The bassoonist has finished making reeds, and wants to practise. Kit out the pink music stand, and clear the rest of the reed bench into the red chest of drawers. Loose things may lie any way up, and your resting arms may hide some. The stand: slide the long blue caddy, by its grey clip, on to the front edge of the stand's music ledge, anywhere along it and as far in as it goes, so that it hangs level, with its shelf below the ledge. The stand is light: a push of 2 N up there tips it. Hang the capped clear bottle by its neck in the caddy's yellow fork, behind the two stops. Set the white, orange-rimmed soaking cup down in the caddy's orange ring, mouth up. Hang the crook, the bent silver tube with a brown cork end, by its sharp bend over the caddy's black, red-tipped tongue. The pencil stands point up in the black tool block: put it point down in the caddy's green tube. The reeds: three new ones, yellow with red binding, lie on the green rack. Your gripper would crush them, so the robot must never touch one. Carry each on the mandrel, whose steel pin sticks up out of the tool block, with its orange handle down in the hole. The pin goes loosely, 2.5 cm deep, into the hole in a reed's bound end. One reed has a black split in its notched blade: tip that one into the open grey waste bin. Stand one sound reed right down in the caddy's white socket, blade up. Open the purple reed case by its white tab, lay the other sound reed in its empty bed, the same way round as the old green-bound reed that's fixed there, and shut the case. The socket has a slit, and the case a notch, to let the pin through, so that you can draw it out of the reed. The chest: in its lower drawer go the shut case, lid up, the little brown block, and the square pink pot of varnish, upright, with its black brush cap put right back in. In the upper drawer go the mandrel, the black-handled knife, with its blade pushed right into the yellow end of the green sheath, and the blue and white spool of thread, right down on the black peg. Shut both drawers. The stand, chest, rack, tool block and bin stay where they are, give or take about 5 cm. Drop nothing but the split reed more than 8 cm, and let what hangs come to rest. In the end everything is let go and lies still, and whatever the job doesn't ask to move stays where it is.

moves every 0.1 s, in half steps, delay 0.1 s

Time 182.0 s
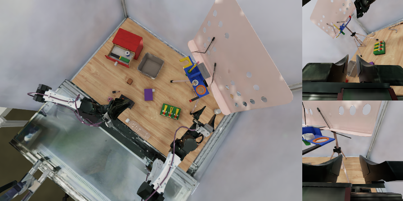C581 R580685265563480575575494434058 L472701274597478502518573434025

R550554477497524503500
R557568477498528506500
R548556479498524506500
R547556481498524506500
R548552479498524506500
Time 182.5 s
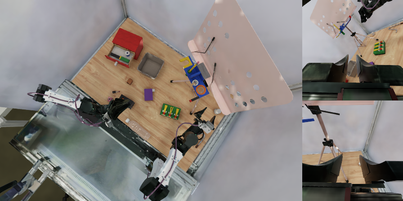C581 R586698265570488570570494429058 L472701274597478502518573434025

R554564478498526508500
R545554480498522508500
R545558480500522508500
R547554481502522509500
R553568482501524511500
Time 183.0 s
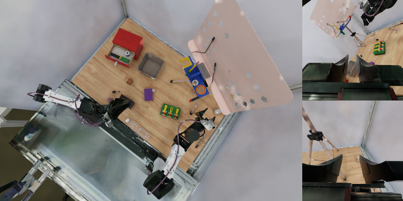C581 R592709265576495565565495424058 L472701274597478502518573434025

R543556481500520508500
R543558481500520508500
R543554481500520508500
R553564484499524510500
R542550483500520506500
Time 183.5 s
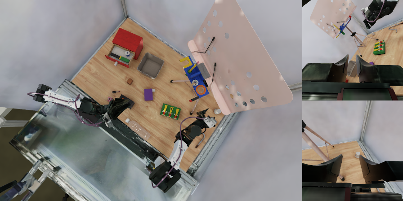C581 R598723265581505559559496420058 L472701274597478502518573434025

R544546486502520507500
R547536489505520506500
R557548492504522507500
R550532492503520503500
R552526494505520504500
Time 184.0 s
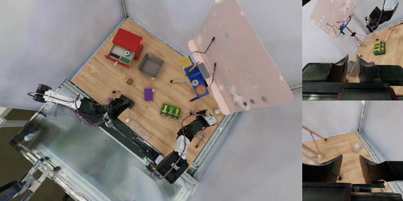C581 R603740265583518553554496416058 L472701274597478502518573434025

R553522497506520502500
R563532500505522504500
R552524494506518502500
R546528493504518501500
R544518492506516500500
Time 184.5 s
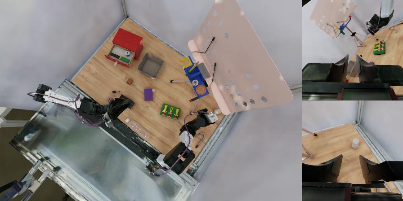C581 R608753266584526547549497413058 L472701274597478502518573434025

R545518496506516500500
R543518494506516500500
R545506495506514495500
R549490498508514494500
R552482501509512490500
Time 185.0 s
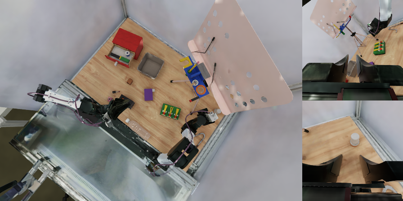C581 R611761266584531544547498412058 L472701274597478502518573434025

R550476500509512490500
R546480499507510492500
R542482498507510492500
R542482498507510492500
R538484497506508493500
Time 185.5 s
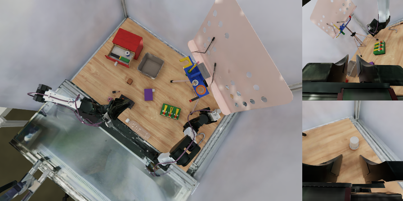C581 R615762268585530543545499411058 L472701274597478502518573434025

R535482496506508493500
R529480494506508493500
R524480495506508493500
R524482495504506493500
R525482493504506493500
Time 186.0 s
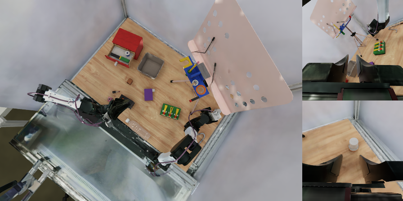C581 R617762268586530542545499411058 L472701274597478502518573434025

R524482495504506493500
R523482494504506493500
R524482495504506493500
R524482495504506493500
R524482495504506493500
R524480495504506493500
R524480495504506493500
R521480494504506493500
R516484494504506495500
R516484494504506495500
R516486494504506495500
R516486494504506495500
R516484494504506495500
R516484494504506495500
R516486494504506495500
R516484494504506495500
R516486494504506495500
R516486494504506495500
R516484494504506495500
R516484494504506495500
R533490501504506495500
R546492505504506495500
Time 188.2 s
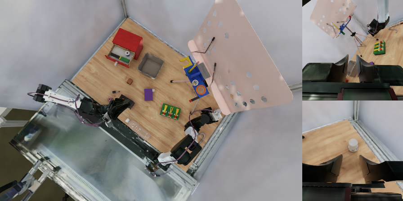C581 R618761268586529542544499410058 L472701274598478502518573434025

R554494508504506495500
R541498502501504496500
R533498501
R528500504
R529498507
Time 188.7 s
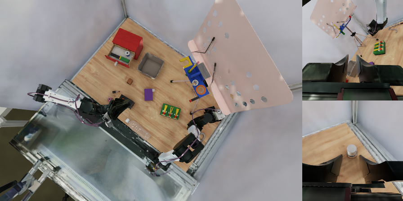C581 R624762270587527541542500409058 L472701274598478502518573434025

R529502502
R527504500
R525506499
R527506502
R521504500
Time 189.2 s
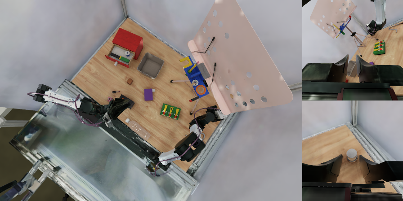C581 R628762271587526541542500409058 L472701274598478502518573434025

R515502498
R510500495
R510500495
R510498495
R507498496
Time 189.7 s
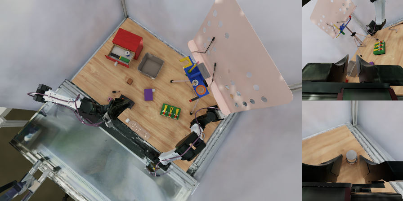C581 R629762272587526541542500409058 L472701274598478502518573434025

R507500496
R507500496
R507498498
R507498498
R507498496
R507498496
R507500496
R507500496
R507500496
R507498496
R507500496
R507500498
R505500497
R504500499
R502500499
R502498499
R503500497
R503500497
R504498499
R502500499
R502498499499500498460
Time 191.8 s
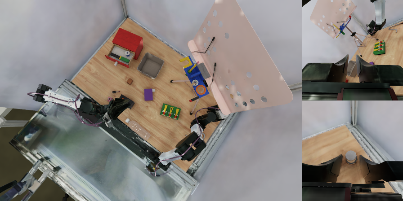C581 R630762271587526541542500409058 L472701274598478502518573434025

R502500499499500498460
R502500499499500498460
R502500499501500498468
R503498497501500498468
R502498499501500498468
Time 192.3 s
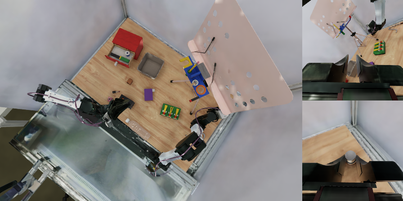C581 R630763271587527541542500409034 L472701274598478502518573434025

R502498499
R502498499
R502500499
R502498499
R502498499
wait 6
R502474499
R501448498
R493422496499502502490
R487398494500504506490
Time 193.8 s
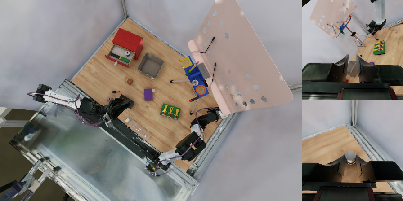C581 R630762271587527541542500409034 L472701274598478502518573434025

R460394488504510516490
R438402484507516527490
R440434484507516525490
R425466480506518535490
R411488478505520541490
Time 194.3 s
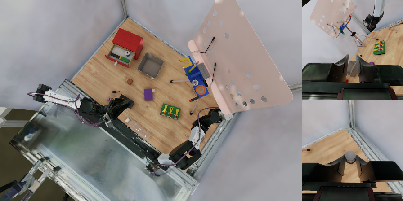C581 R625748268586534537538505408034 L472701274598478502518573434025

R421496477501520538490
R414484475503522538490
R408480471505524539490
R422480473505522533490
R417476471505524533490
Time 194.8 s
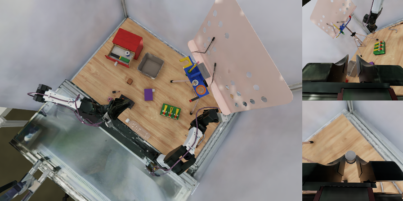C581 R611750265578554531529513405034 L472701274598478502518573434025

R411476470506526535490
R424478474504522530490
R415476471505524533490
R410478467504526537490
R421480471503522532490
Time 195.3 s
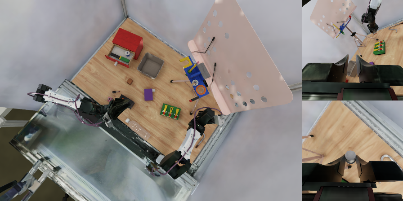C581 R597750262568569524514520403034 L472701274598478502518573434025

R411480470503522534490
R403482469505522539490
R412484474505518533490
R403484474504518537490
R398484472505520539490
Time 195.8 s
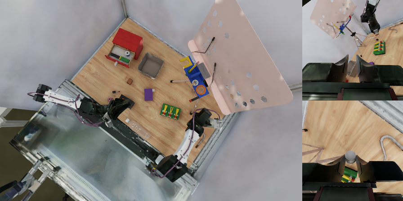C581 R586750258557580519500523403034 L472701274598478502518573434025

R410484474504518535490
R402486471503518538490
R395486467503520540490
R408486471503516534490
R401488469501518538490
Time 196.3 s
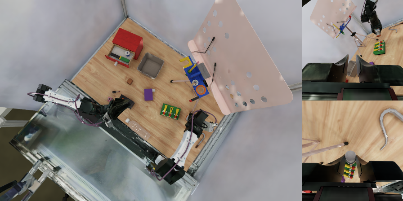C581 R573751255541590516486524404034 L472701274598478502518573434025

R394490465502520542490
R404496466499518537490
R393500460498518541490
R384506454497520545490
R395512453495516540490
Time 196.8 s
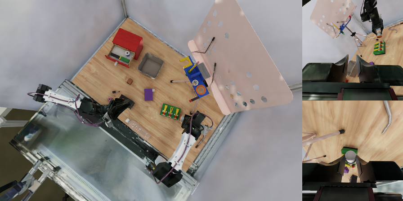C581 R559749253524595519471525408034 L472701274598478502518573434025

R389512451493518544490
R385512452495518546490
R396512455494516542490
R389512451493518546490
R385512452494520548490
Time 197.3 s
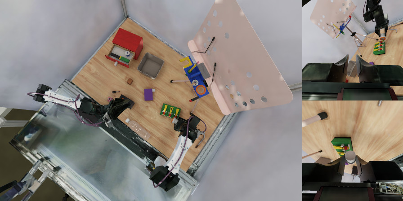C581 R547751250507598520460521411034 L472701274598478502518573434025

R396512455492516541490
R389516451493516546490
R392514456493518546490
R398518456491516543490
R409522461493514538490
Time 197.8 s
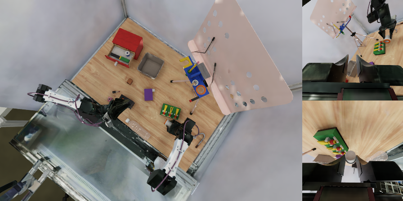C581 R531754245487597522448512416034 L472701274598478502518573434025

R422524467493512531490
R432528468493512529490
R445520474493510523490
R459520477495506517490
R466518480494504513490
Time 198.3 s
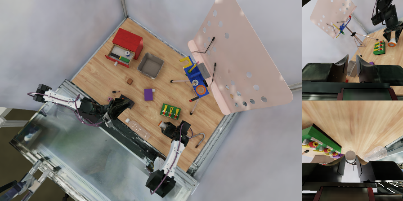C581 R524758243477595523443506418034 L472701274598478502518573434025

R469522478493502510490
R471522479491502510490
R471524477491502510490
R469526476491502510490
R470526475488502511490
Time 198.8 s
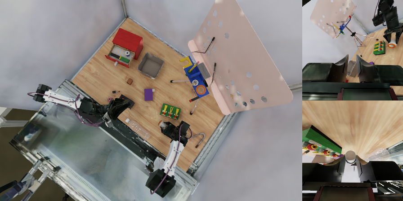C581 R524761244478594525442508419034 L472701274598478502518573434025

R470520475488502511490
R470514475488500511490
R469512472486500513490
R469512472486500513490
R467512470486500513490
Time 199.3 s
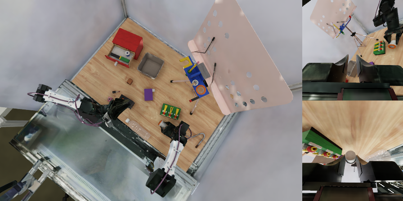C581 R524762244478594526442509419034 L472701274598478502518573434025

R467510471486500513490
R469510472486500513490
R469510472486500513490
R469510472486500513490
R469508472486500513490
R469508472488500511490
R471508473488502511490
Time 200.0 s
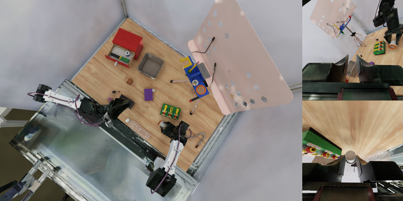C581 R524762244478594526442508419034 L472701274598478502518573434025

R473508471488502511490
R474506474488502511490
R476506474489502509490
R476506474489502509490
R476506474489502509490
R476506474489500509490
R476506474489500509490
R476506474489500509490
R476506474489500509490
R476506474489500509490
R478504477490500507490
R483502480492502506490
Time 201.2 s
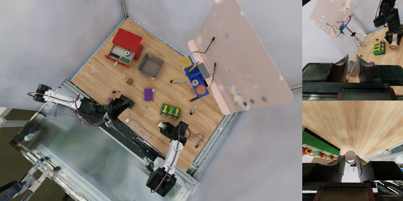C581 R521763243475594523442504419034 L472701274598478502518573434025

R491500489495502503490
R497498495
R499496498
R499508498
R499518498
R499524498
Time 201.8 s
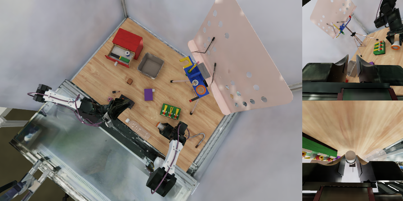C581 R520764241473594521442501419034 L472701274598478502518573434025

R501524502
R504522507
R505518510
R506518508
R506520508
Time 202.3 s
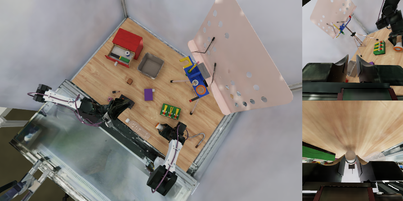C581 R519768240473594519441500419034 L472701274598478502518573434025

R504520507
R504514507
R504508507
R504504507
R505504506
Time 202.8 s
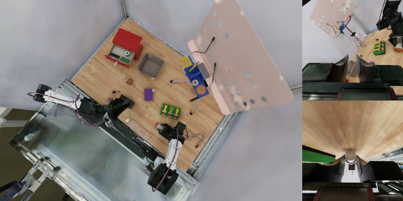C581 R520770240473594520441500419034 L472701274598478502518573434025

R503504505
R503504503
R503504503
R503504503
R503504503
R503504503
R503504503
R503504503
R504504501
R504502499
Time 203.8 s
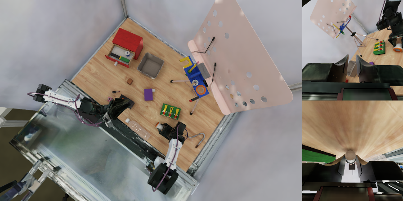C581 R520770241472594521441501419034 L472701274598478502518573434025

R504502499
R504502499
R504502499
R504502499
R504502499
R504502499
R502502499
hold
R502502501500500500516
R502502501500500500516
R502502501500500500516
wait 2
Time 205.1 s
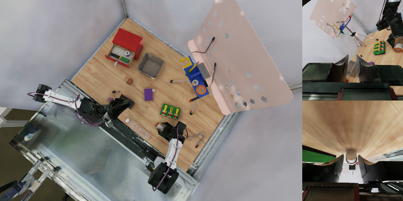C581 R520770241472594521441501419049 L472701274598478502518573434025

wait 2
R504482493 L485500514489492503500
R509466490 L471500529479484506500
R517440486501496498517 L457502546468476511500
R522416488503490497517 L447498553459470513500
R518422497506472493512 L445498559454466516500
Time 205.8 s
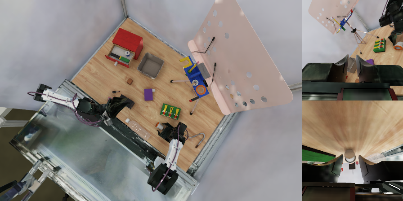C581 R521768240472594520441499419059 L468701278598481510520569430025

R505446497506456495500 L445506561453464518500
R492472493503446497500 L444516563454464522500
R488484492501442496500 L442524562453464524500
R488484499504438495500 L440522564454462522500
R489482503508436494500 L437520565454462522500
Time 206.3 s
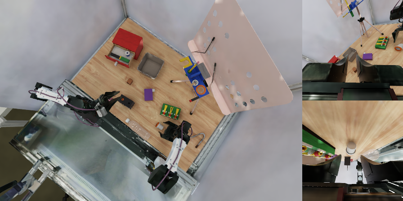C581 R522761240470594516459503409066 L458698288595492531531550419025

R492482506508436494500 L435522566455460520500
R493484504508436494500 L433522566453462519500
R493482504506436493500 L432522561453462519500
R493482502508436494500 L433524558453464519500
R493482502506436493500 L440524547452470521500
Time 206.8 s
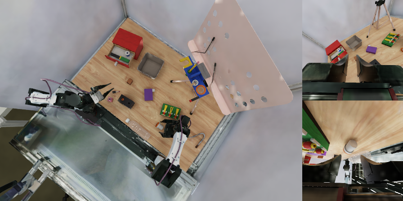C581 R520760241467594508496507400066 L445697303582512557551530420025

R494484500506436493500 L444530542452474521500
R493484502506436495500 L445528538450476521500
R495484503506436495500 L447526532449480516500
R497482503506438495500 L450522527448482514500
R495482503506436493500 L454520522449484512500
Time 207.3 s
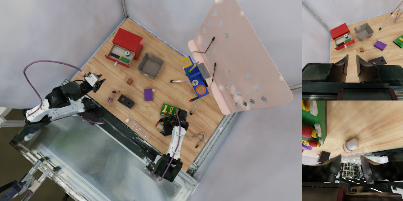C581 R518759242468595500527509404066 L434698315564533569568518429025

R496482501508436494500 L459518519449486512500
R496482501506436495500 L461516518449486510500
R498484501506438495500 L462512516452488509500
R499484504506438495500 L462510516456488508500
R497484503506436495500 L477508500469498506500
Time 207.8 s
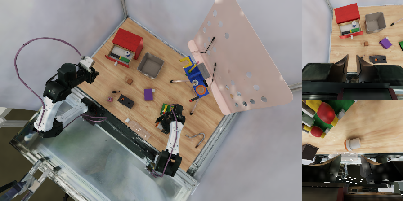C581 R517758243471595493558512420066 L423700325546557568581504442025

R499482504506436495500 L491506487482504503500
R498482506506436495500 L502504478491510502500
R499484504506438495500 L502496480496508499500
R499484504506438495500 L503492484499508498500
R499484504506438493500 L502490486501506498500
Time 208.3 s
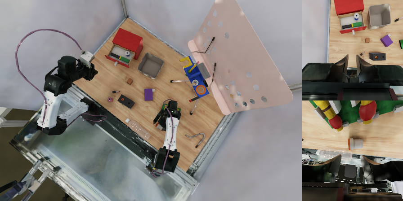C581 R515758243476596487582512445066 L421703327543566562583499443025

R500482506506436493500 L503490488501506498500
R500482508506436493500 L501490490
R502482509506436495500 L501490490
R502484509506438495500 L501490488
R502484509506438495500 L501490490
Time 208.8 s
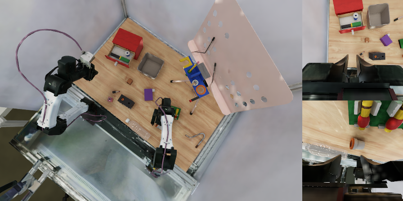C581 R513757244484597483596512476066 L421703326543566561582499443025

R501482511506438495500 L501490490
R500482513506436495500 L501490490
R500482513506436493500 L501490490
R501484511506436493500 L501490490
R501482511506436493500 L501490490
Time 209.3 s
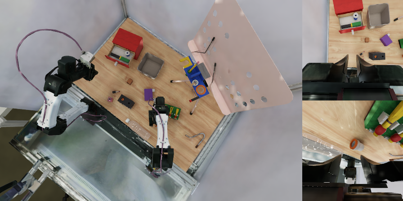C581 R512756245493598482599510514066 L421703326544566561582499443025

R500482513506438495500 L501490490
R500480515506438495500 L500492494
R499478516508438494500 L501496496
R499476518508436494500
R499476518510436495500
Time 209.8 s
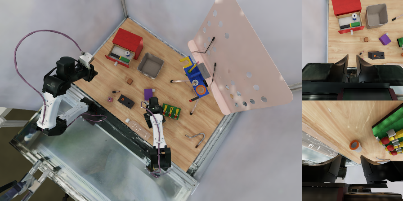C581 R511757245500598481590508543066 L422701325545565561581499441025

R501474519512436495500
R501474519512436495500
R498474520514438496500
R502486515511452497500
R504498509509466498500
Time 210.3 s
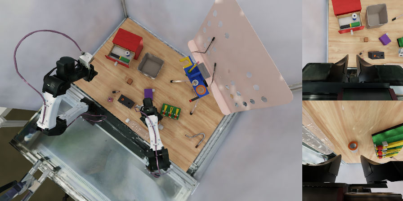C581 R510755248508599486568505573066 L422701325545565561581499441025

R507506506507478498500
R506508508509484498500
R504506509509486498500
R501506511508488500500
R501504511508488500500
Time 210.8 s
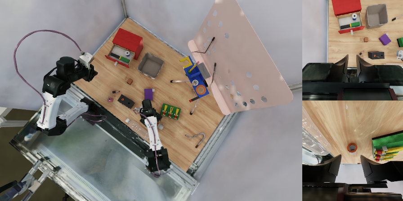C581 R511759247510599486563505578066 L422701325545565561581499441025

R501500511508490500500
R502496509508492500500
R500492508506492500500
R500490506506492500500
R500490506506494500500
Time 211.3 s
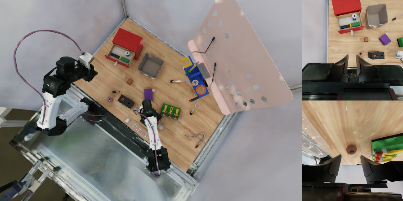C581 R511760248509599487561504579066 L422701325545565561581499441025

R500490506506494500500
R501488504506494500500
R501488504504494499500
R501488504504494499500
R501488504506494500500
R500488506506494500500
R500488506506494500500
R500488506506494500500
R500488506506494500500
R500488506506494500500
R501488504506494500500
R501488504504494499500
R501488504504494499500
R501490504504494499500
R501490504504496499500
R500490506504496499500
R501490504504496499500
R500490506506496500500
R500490506504496499500
R501490504504496499500
R501490504504496499500
R507506498504494499500
R513518491504494499500
